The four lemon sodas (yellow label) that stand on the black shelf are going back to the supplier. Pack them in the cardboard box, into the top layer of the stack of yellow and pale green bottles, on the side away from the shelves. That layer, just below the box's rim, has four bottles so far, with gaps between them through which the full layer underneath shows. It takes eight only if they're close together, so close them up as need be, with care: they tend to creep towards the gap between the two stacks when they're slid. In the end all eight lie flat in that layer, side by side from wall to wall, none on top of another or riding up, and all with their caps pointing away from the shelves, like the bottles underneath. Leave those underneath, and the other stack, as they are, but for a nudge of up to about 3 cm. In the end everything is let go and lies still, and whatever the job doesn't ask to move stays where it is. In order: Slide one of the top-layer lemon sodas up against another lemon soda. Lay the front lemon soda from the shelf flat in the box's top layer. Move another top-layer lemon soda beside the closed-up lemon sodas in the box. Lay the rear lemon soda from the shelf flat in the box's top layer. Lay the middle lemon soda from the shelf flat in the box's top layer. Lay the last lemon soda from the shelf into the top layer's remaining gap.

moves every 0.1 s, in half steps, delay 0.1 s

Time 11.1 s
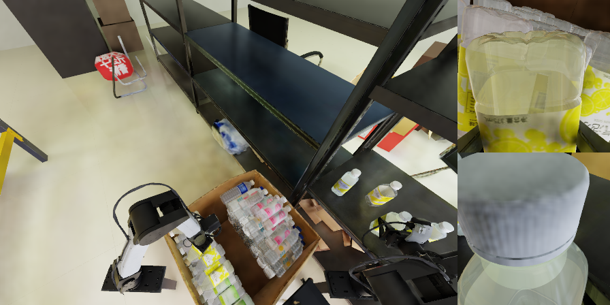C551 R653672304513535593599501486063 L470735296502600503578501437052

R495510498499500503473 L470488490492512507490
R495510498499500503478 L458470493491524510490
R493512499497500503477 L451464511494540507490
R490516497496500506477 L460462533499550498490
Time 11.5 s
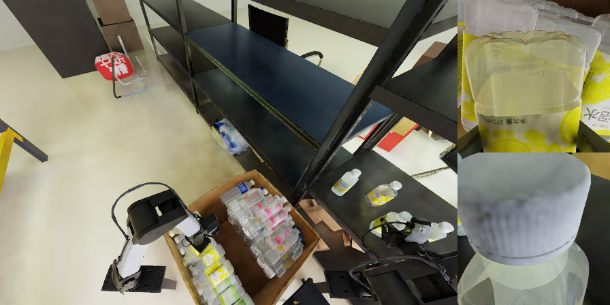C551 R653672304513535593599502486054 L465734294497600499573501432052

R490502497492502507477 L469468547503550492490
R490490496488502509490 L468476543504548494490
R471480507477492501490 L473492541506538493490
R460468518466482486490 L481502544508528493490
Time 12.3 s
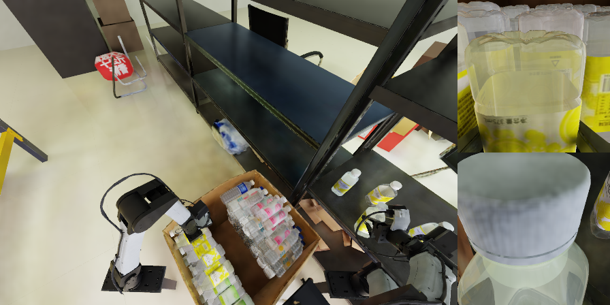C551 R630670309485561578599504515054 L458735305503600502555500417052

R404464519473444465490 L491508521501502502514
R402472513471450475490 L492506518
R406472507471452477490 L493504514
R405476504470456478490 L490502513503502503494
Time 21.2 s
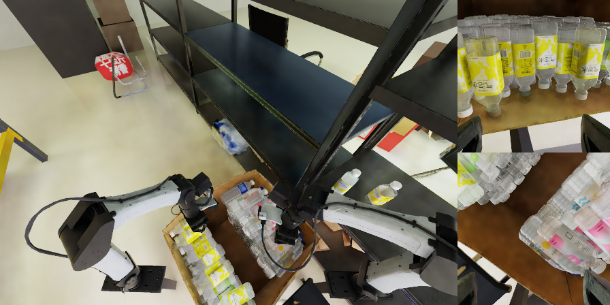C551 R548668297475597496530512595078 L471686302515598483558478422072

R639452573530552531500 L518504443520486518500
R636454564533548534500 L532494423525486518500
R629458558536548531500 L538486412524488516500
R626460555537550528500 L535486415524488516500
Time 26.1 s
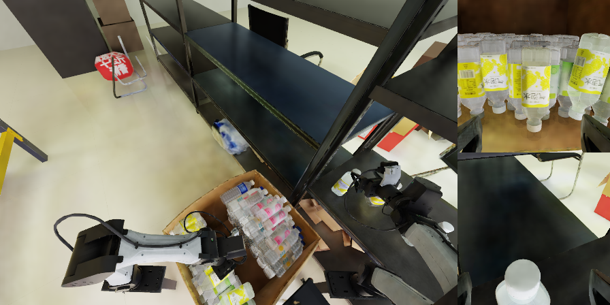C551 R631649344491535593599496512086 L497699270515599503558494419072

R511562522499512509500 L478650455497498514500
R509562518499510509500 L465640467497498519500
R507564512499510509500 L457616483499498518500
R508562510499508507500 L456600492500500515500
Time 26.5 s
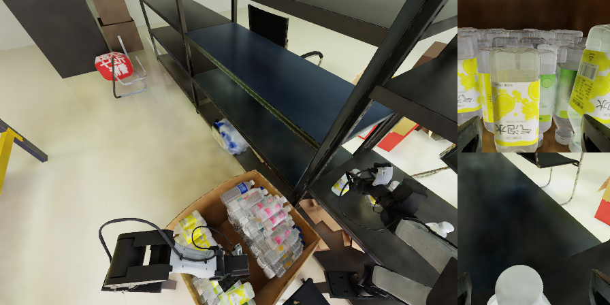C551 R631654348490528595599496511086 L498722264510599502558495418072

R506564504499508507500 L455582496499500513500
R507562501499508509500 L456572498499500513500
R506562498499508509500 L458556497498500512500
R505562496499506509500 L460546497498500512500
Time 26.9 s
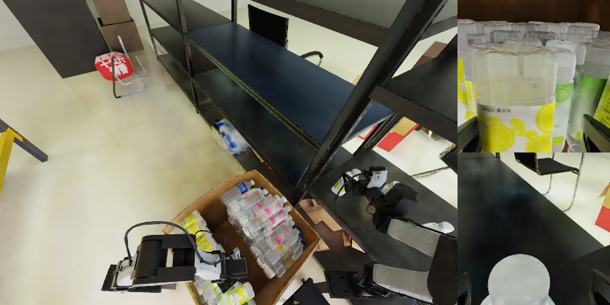C551 R630659349490523597599496511086 L495733264507600502558498418072

R504560494497506510500 L464528495497500510488
R502560495497506510500 L466518496497500508488
R502558495497504510500 L473512496498500505479
R501562493496504510500 L474510495498500505484
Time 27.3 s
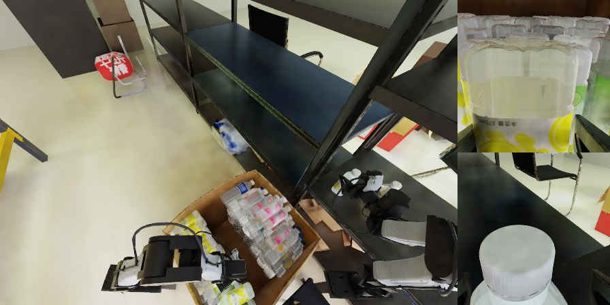C551 R630664349490517598599496510086 L493736264504600503558500419053

R501566491491504510500 L474510495496500506482
R500568489487504512500 L474512495496500506483
R502558488485504510484 L472512494497500508484
R502548488485504510484 L470512495497500508484
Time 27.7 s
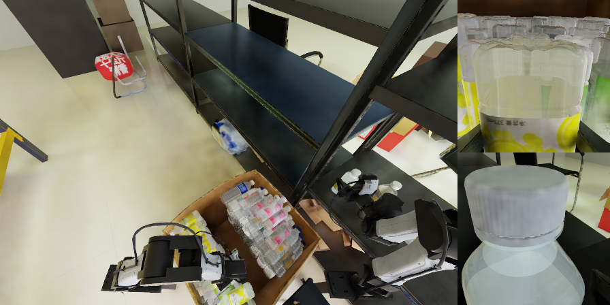C551 R630672349489519598599499511079 L493736264504600503558500419052

R503532490490504508477 L461492499497506510490
R503530492490506508485 L452470504496510512490
R505530491490506506473 L441460530497514508490
R508530493491508506477 L444452553497518499490
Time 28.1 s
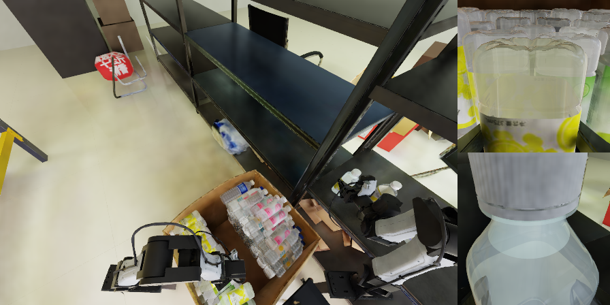C551 R629672349488520597599499512055 L488735264498600502556503417051

R507534491488508507476 L451458587500516489490
R506542489486508508477 L446470601500516485490
R504536488480506508477 L437480596500514489490
R500534489473504507490 L431482586500512496490
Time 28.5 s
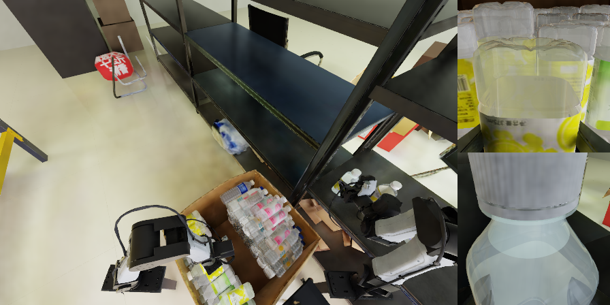C551 R629672349488520597599500512055 L478731280502600503556501417051

R475512476474492495490 L441484569500512496490
R451496464478480483490 L455486561503508492490
R408490442486462471490 L466500544501508493490
R374488428496450463490 L469516530500506496490
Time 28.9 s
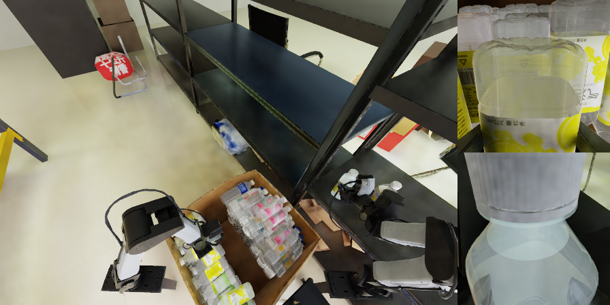C551 R622672344481536591598499521055 L470732291502600503556501417051

R364492430503446458490 L473524517
R373498437507448454490 L465532505495504504490
R382496453507452452490 L460526497493504505490
R384494463506456450490 L467518498495502504490
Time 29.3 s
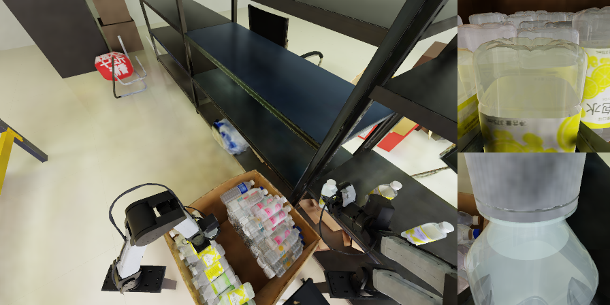C551 R599673332460544581585485550055 L468735295503600504556501417051

R382496468503458447490 L473512498494502502514
R382488479504462447490 L474512493
R376470487509464447490 L475512493
R371462491510466449490 L475510497500500504495
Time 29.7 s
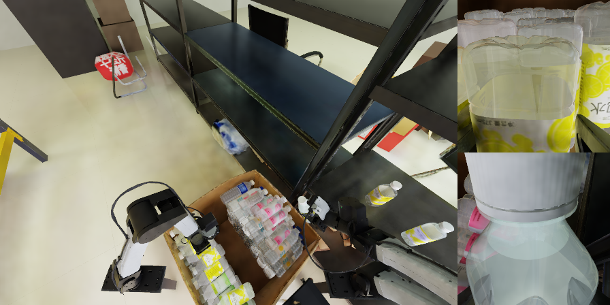C551 R575680318450564558557474578055 L468736295504600501555499417063

R368466488510468451490 L472510494499500507500
R363468486512470454490 L468508491497500510500
R357472482515470457490 L458486480493500514500
R354476479518470458490 L448464473490500517500
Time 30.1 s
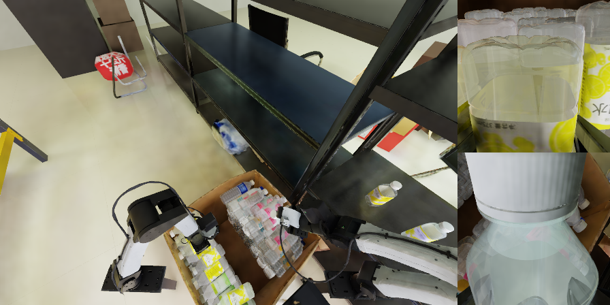C551 R548681305458582537517467593055 L466736294502600500555499417059

R351484473523470461490 L461424479489504511500
R350490470526468462490 L485394489492506501500
R350500463530466467490 L509366505484506483514
R350508459532464468490 L525352520474506467514
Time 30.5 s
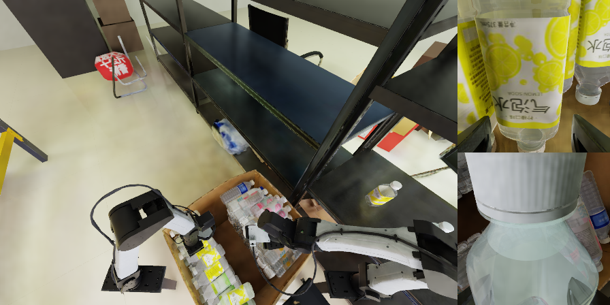C551 R524685293471591531484464592055 L458721289490599490555497416065

R350520454535464473490 L540356546473502455507
R351530450534462478490 L545364559473502448500
R358544453533466485490 L539386560477502453500
R367554458530470488490 L534400558481500458500
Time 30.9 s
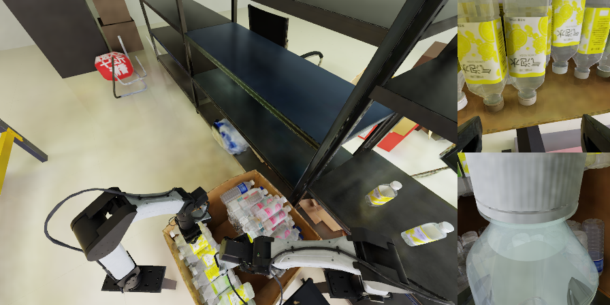C551 R503692281477592532459461583055 L461701297504597476557478421072

R385560477526478494490 L529418551488500464500
R401562490521486498490 L525434546492500469500
R422550510519494503490 L519458538496500478500
R433540520516498507490 L517476532500498483500
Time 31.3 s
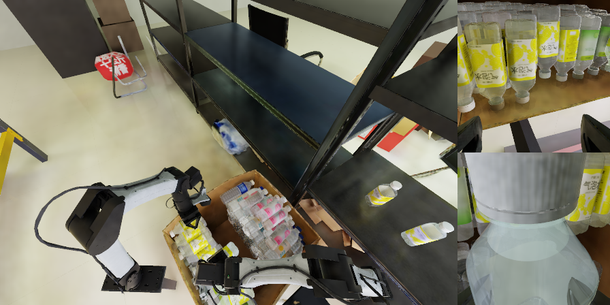C551 R486708271478592533445461573055 L464687308519594472555466424072

R450522525514502509490 L511490517499498487500
R456510524513504510490 L507494506496500491500
R468496523512504508490 L505496502496500491500
R471488525512504508490 L507496501496500491500
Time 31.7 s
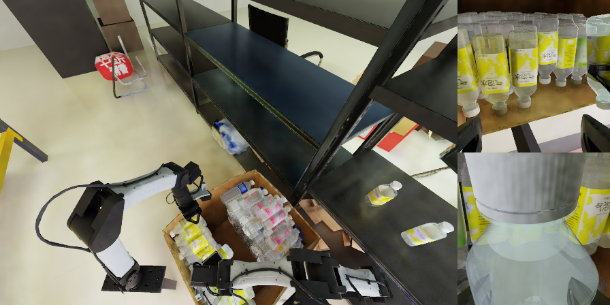C551 R482714271478592533444461573055 L465686310521594472555465424072

R475484523512504508490 L504498500497500493500
R475484523512504508490 L504498500497500493500
R477486524512504508490 L504498500497500493500
R477486524512504508490 L504498500497500493500
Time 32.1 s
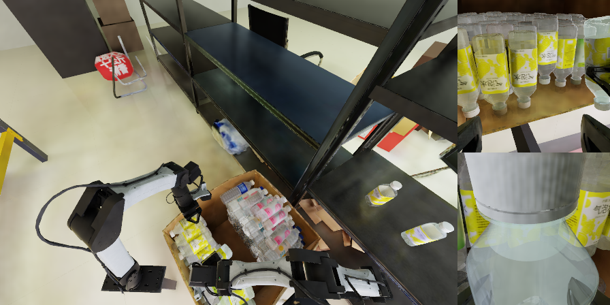C551 R481714271477592533444460573054 L465686310521594472555465424072

R479486523512504508490 L504498500497500493500
R479486523511504506490 L504498500497500493500
R479486523511504506490 L504498500497502493500
R479486523511504506490 L504498499
R481488523511504506490
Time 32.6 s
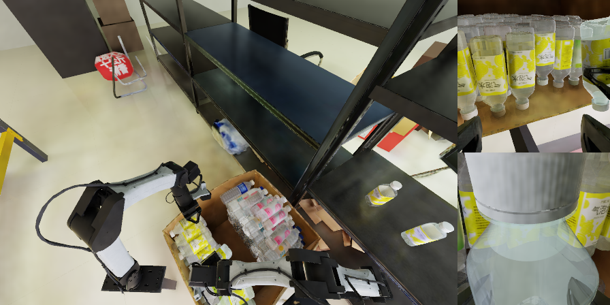C551 R481714271477592533444460573054 L465685310523593471554463424072

R481488523511504506490
R482488525511504506490
R482488525511504506490
R482488525511504506490
R482488525511504506490
R482488525511504506490
R483488522511504506490
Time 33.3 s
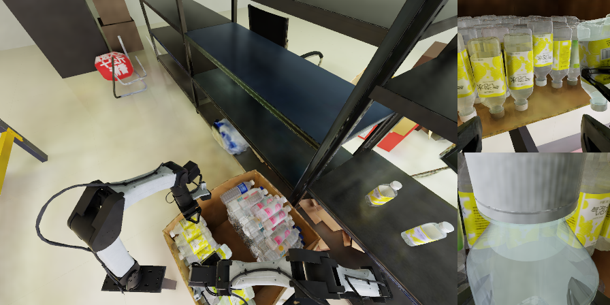C551 R480714272476591534445459572054 L465685310524592471553462424072

R489490515510504504490
R494494511507502501490
R497496508
R497498508
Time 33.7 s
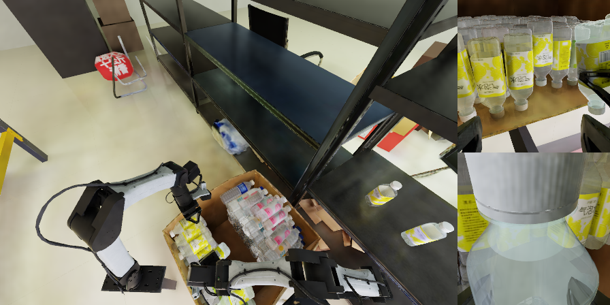C551 R479713273475590536446456572054 L465685310524592471553462424072

R499498507
R499498507
R499498507
R487512512
R475528519
R471546525504502499490
R474556532
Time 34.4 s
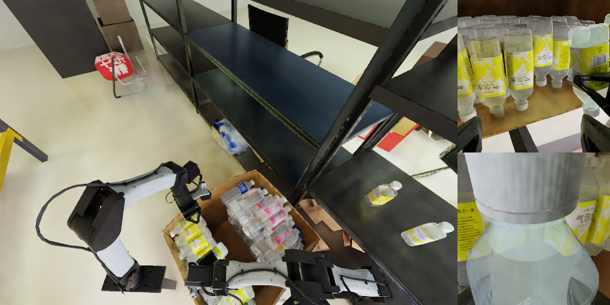C551 R475717273474589537446455571054 L465685310524592471553462424072

R476552536
R476544536501502502490
R480538530
R480536525
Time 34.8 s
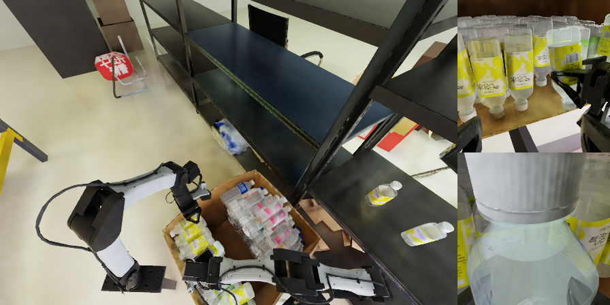C551 R472726278475589538446455571054 L465685310524592471553462424072

R484532519
R487528516498500501490
R492516512498502501514
R495504509
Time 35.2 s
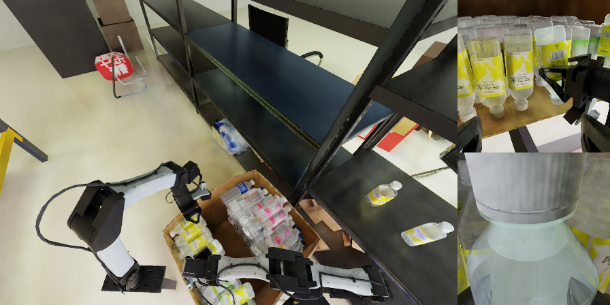C551 R470732280475589538446454571056 L465685310524592471553462424072

R499498507
R504504505497500497490
R509510505494500496494
R509512505494500496500
